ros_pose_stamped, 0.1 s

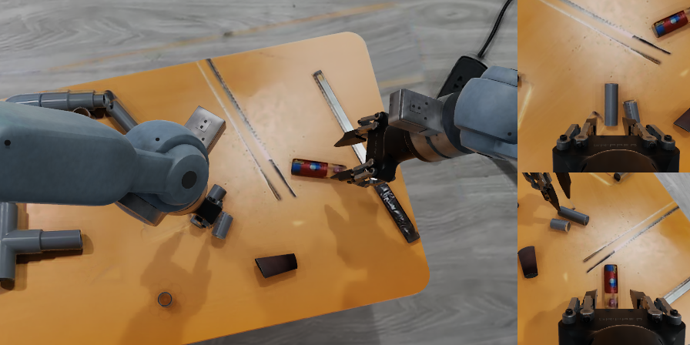R 445 -116 58, 10 52 -85, 99 -17 1, 47. L 382 88 45, 7 -5 -100, -57 -82 0, 37. Camera 130 11 1084, 28 -1 -96, -4 -100 0
right_pose: {position: {x: 0.4454, y: -0.1160, z: 0.0578}, orientation: {x: -0.736, y: -0.620, z: -0.211, w: 0.173}}
right_gripper: {position: 0.0473}
left_pose: {position: {x: 0.3817, y: 0.0883, z: 0.0453}, orientation: {x: 0.954, y: -0.296, z: 0.040, w: 0.013}}
left_gripper: {position: 0.0369}

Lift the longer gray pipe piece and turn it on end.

right_pose: {position: {x: 0.4454, y: -0.1160, z: 0.0578}, orientation: {x: -0.736, y: -0.620, z: -0.211, w: 0.172}}
right_gripper: {position: 0.0481}
left_pose: {position: {x: 0.3824, y: 0.0873, z: 0.0274}, orientation: {x: 0.954, y: -0.296, z: 0.040, w: 0.012}}
left_gripper: {position: 0.0359}
